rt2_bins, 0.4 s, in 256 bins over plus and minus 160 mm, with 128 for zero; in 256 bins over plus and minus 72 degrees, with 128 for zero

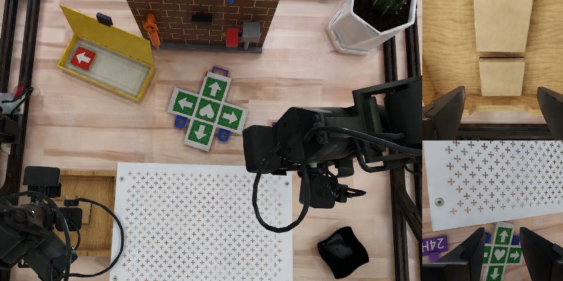R -78 -111 216, -20 44 -88, 1 89 45, 28. L -181 323 51, 1 20 -98, -100 0 -1, 58. Camera -116 -12 742, 14 0 -99, 3 -100 0

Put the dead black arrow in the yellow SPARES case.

0 128 128 128 128 128 128 166 128 130 110 128 128 128 67
